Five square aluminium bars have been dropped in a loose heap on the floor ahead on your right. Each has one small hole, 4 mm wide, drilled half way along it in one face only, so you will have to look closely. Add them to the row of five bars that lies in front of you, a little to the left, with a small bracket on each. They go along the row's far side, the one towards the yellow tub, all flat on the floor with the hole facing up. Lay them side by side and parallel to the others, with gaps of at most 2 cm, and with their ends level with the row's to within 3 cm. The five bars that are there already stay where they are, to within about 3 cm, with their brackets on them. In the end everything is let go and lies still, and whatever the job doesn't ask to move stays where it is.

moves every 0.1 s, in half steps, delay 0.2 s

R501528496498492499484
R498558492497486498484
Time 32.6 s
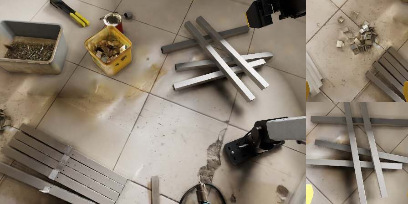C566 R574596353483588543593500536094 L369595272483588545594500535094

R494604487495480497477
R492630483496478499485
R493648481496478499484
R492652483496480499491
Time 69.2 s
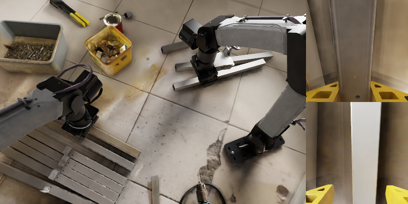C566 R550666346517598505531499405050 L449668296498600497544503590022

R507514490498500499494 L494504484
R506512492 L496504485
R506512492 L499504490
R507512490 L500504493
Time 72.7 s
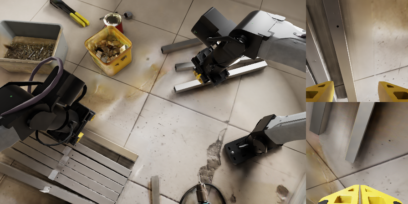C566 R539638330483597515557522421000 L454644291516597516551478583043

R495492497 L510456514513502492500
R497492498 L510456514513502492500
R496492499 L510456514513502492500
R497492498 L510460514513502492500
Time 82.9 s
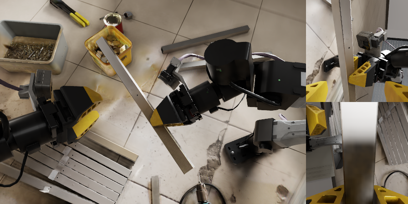C566 R504606282415539464534592520022 L475592286578535553530406518056

R496512507511502483490 L499514533490492515500
R487530513527498467490 L503530560478488529506
R482552517540496452490 L505536583473488540506
R479552520541494457490 L507536587474488543505
R480538523538494472490 L503532586478490540500
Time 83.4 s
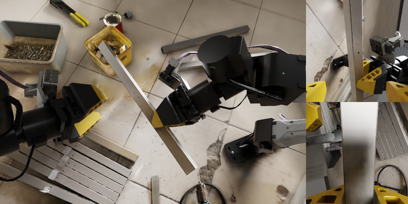C566 R505608282423553464547585524022 L476597289573549548539413529060

R486522522528498487490 L502518569487492530500
R489516517518500495490 L498508557496494521500
R495516511511500495490 L509514537499498512500
R496518507506502494490 L521524526500500507500
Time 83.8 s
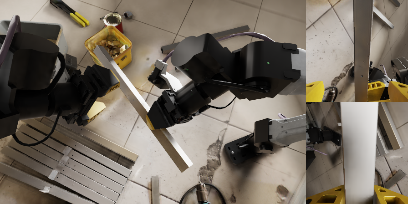C566 R503611283433569471557572538022 L478603299558571540556430544063

R496516507503502495490 L530538527501500506500
R494516506503502495490 L534540535
R495514504 L537546532502500504500
R498508503 L537552532
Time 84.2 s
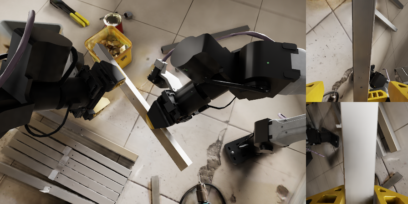C566 R502613284434570472559571540022 L481606302558571541557429543063

L527550528
L520550523497498505500
L512538518497496505476
L507532512495496504476
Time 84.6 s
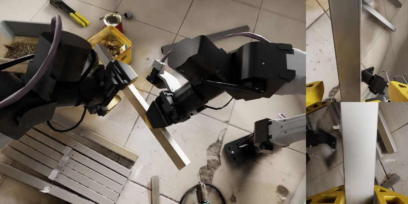C566 R502613285435571473559570540022 L487610306559570541557428540063

L502532508494496506488
L502530508494496506500
L502532508494496506500
L502530508494496506500
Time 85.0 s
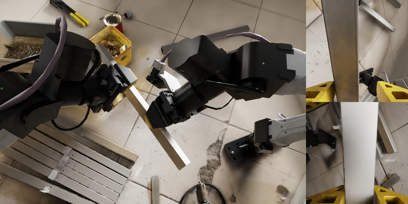C566 R502613285435571473559570540022 L487610306559569542556428540040

L500526507495498504500
L499512504
hold
hold
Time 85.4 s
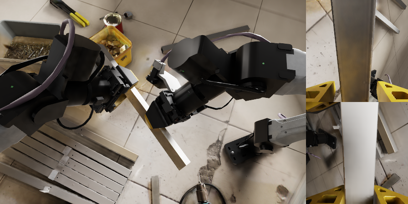C566 R502613285435571473559570540022 L487614307557571541557430542040

hold
L500500500500500500460
L499500502500500500460
L499500502500500500478
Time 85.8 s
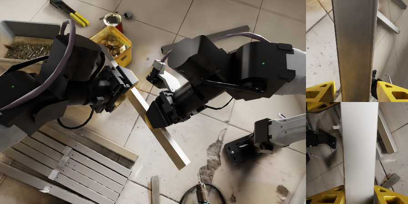C566 R502613285435571473559570540022 L487614307557571541557430543031

L500500500500500500478
R500502500500500500521 L500500500500500500478
R500502500500500500521
R500502500500500500517
hold
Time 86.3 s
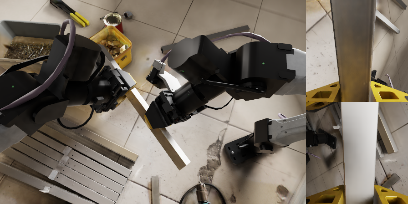C566 R502613285435571473559570540041 L487615307557572541557430543022

R512482511499502502500
R526462522499502504500
R548454551498514499500 L477474494502498501490
R560446576496524495500 L455452489502494501490
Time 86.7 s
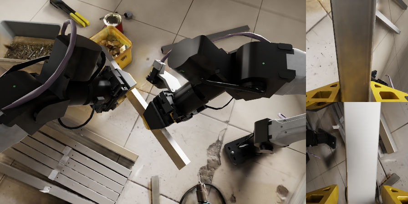C566 R504613285436572474561568540042 L487615307557572541558430543022

R557484606492544483500 L426492499487482513490
R546526625490560472500 L401526515474468524490
R546556637488572463500 L392556529466458530490
R546568644488580461500 L400580541463456533490
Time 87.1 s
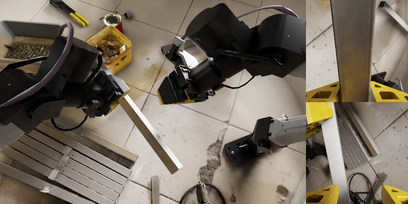C566 R512610299438576483571564527042 L480619304548581534562441553022

R551564647491584460500 L404604539458456537490
R555560648492586461500 L403610536458456541490
R558562650492586461505 L412592538466462537490
R561564649492588461505 L421578539472466534490
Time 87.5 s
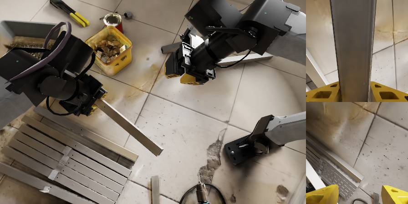C566 R519621324454589502588546488042 L460638306518597513556479580022

R564564649495586461500 L443550531482474524490
R565562647497588462500 L459532528492482516490
R566560645500586461500 L478508522500488507490
R565562644501586460500 L489494517502494504490
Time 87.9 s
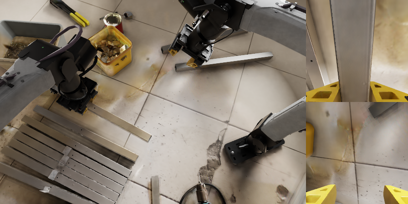C566 R525631345473596512584529454046 L451650310502600499547500588022

R564562642501584460500 L494490513
R564562642503582459500 L497492512
R561554628506574463505 L496494509
R556548617509568465505 L496496509
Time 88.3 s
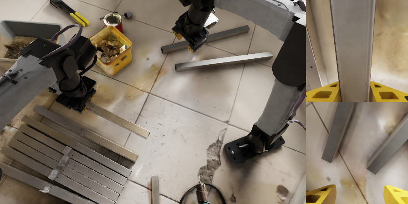C566 R532643371502599515560510421046 L449651311500600498545501590022

R547532584509552472500 L496496507
R538522562509540479500 L497498505
R531510533507526486500 L498498503
R524504518506518492500
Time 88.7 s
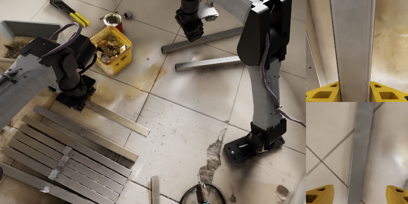C566 R537650386520597513539505408050 L449650312500600499544501590022

R523504508503512492500
R521504504500510493500
R521506504500510493500
R521506504500510493500
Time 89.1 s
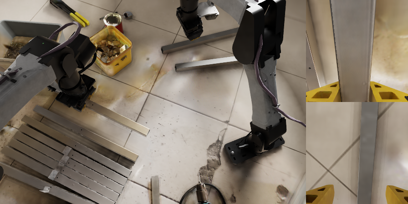C566 R537650388521597515536507407050 L449650312500600499543501590022

R517508504499508494500
R511506502499504494500
R504502501
hold
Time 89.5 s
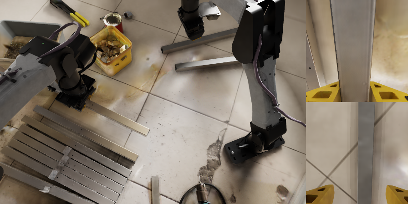C566 R540651389525596514532505405050 L449650312500600499543501590022

hold
hold
hold
R498514496496500499500 L497510491503500499490
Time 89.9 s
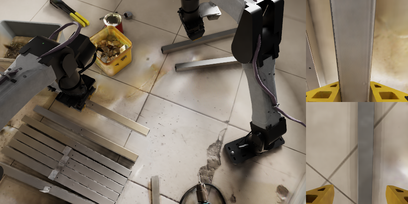C566 R540651389526596514532505405050 L449650312500600499543501590022

R500530493494500498500 L492522483
R500556493489500498500 L486548464
R502576489486502496500 L482550454
R502588489486500496500 L487546462
R502586489489500498500 L490544472504500501490
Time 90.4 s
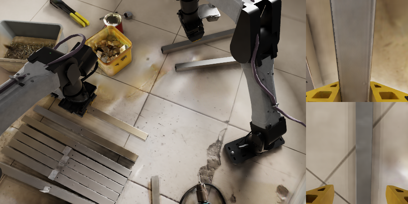C566 R540656389527596511532502405050 L447662308499600497543503590022

R502566489494500498500 L494530484
R503550488 L496518488
R503534488496500499491 L494508484
R503526488496500499491 L491506477
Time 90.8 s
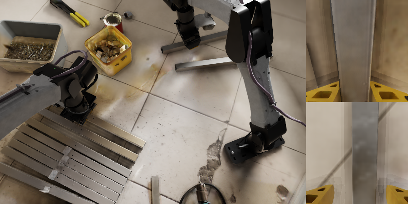C566 R540666389528595509532500405050 L446668307499600499543501590022

R502520489496500499495 L487506472
R503518492 L485506468
R501518491 L487506469
R501518491 L490506476
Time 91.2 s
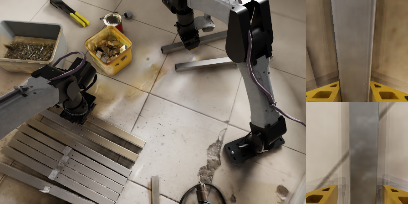C566 R540667388529595509532499405042 L446668306500600501543500590022

R503516492 L492506480
R502510494 L492506480
R499504497 L492506480
L492506480
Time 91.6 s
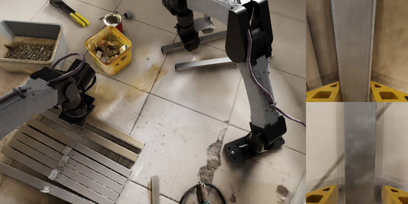C566 R541669388529595508532498405042 L445668305499600500543500590022

L494506484
L495506489
L498506492
L499506494
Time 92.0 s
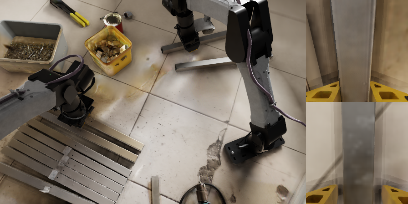C566 R541669387529595508532498405042 L445668304499600501543499590022

L501506496
L499506497
L499506497
L497506498
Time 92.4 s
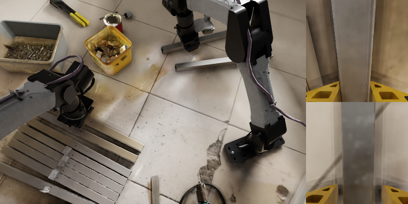C566 R541669387529595507532498405042 L444668304499600501543499590022

L498506499
L498506499
L499506497
L499506497
L498504499
L497504498
R500500500499500502460 L497506498499498502514
R500500500499500502460 L498506499499498502510
R500500500500500500480 L498504499499500502508
R500500500500500500479 L504498505
R498468503503500502479 L503474509
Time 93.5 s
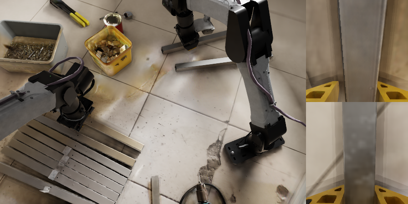C566 R541669387529596507532498405022 L444669303498600500543501590032

R496436507508500506490 L506452513502498497500
R486394503513496509490 L509416516505500496500
R478354500520492513490 L517384528513500492500
R465332469528476526490 L536360522525508481500
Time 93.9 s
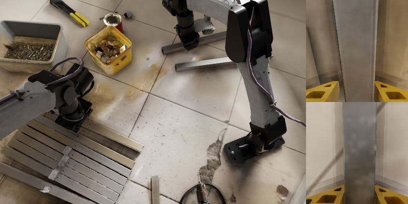C566 R541668386529596505531495405022 L442667300495600494543507590032

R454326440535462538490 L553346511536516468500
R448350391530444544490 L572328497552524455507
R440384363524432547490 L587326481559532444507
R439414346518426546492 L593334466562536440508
